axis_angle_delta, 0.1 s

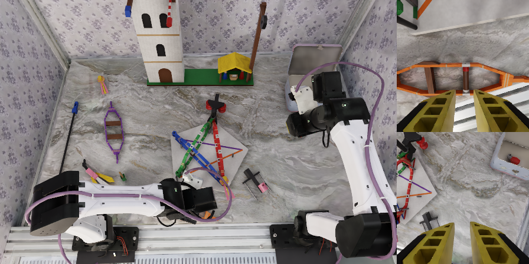R 275 -278 216, 40 11 -91, 29 -96 1, 18. L 80 54 48, 22 -8 -97, -35 -94 0, 20. Camera -152 2 953, 49 1 -87, -1 -100 -2

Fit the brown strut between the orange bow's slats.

right position: 0.0 0.0 0.0; rotation: 0.45 0.07 0.89 0.1; gripper: 1.8
left position: 0.1 -0.2 0.5; rotation: -0.81 -0.48 0.33 1.3; gripper: 2.1
